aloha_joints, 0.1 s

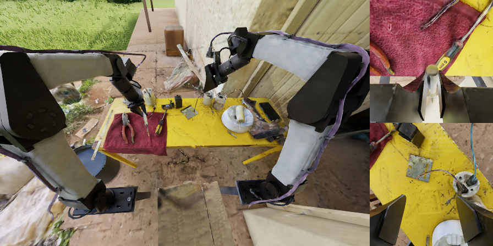R joints 12 122 113 -53 -33 -22, 462 -132 167, 28 61 -74, 72 -64 -26, 82. L joints -9 115 92 -63 11 -27, 356 207 92, 5 -20 -98, 30 -93 20, 15. Camera 18 24 515, 54 -5 -84, -5 -100 2
[-0.156, 2.008, 1.608, -1.092, 0.186, -0.475, 0.18, 0.204, 2.129, 1.977, -0.925, -0.580, -0.390, 0.94]

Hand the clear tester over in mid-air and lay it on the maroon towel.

[-0.126, 2.059, 1.537, -1.045, 0.018, -0.472, 0.00, 0.170, 2.192, 2.051, -0.990, -0.503, -0.626, 0.94]
